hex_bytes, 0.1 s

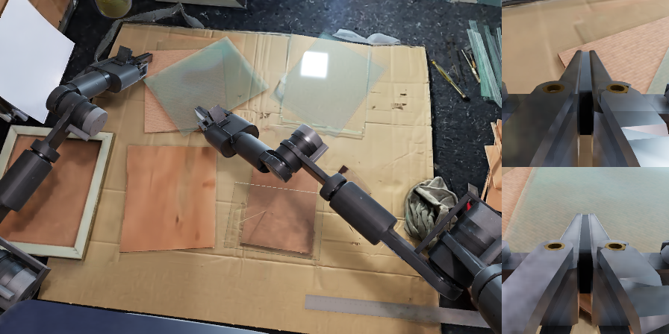R -118 946 604, -50 52 69, 81 0 59, 0. L -261 948 767, 32 57 76, 92 0 -39, 0. Camera 975, 0 90 44, 100 0 0

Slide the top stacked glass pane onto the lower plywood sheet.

8167BB82481E8037FAFFF800800800800800800FFF
